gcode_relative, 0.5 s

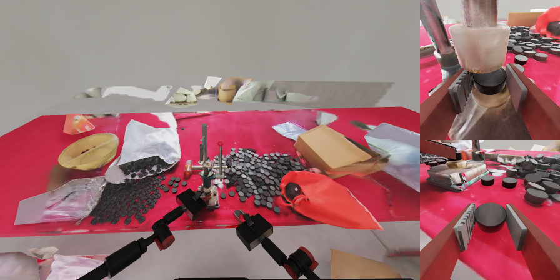R 465 -145 24, 82 46 -35, 49 -87 0, 33. L 567 20 60, 68 -69 -25, -71 -70 1, 33. Base. Camera 104 -2 783, 80 0 -60, 0 -100 -1

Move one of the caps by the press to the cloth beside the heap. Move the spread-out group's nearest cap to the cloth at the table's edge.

T1 G91 G1 X0.0 Y2.6 Z-0.5 A0.2 B-0.1 C0.1 S48.7
T2 G91 G1 X-1.5 Y1.8 Z4.0 A-0.3 B-0.4 C0.0 S48.6
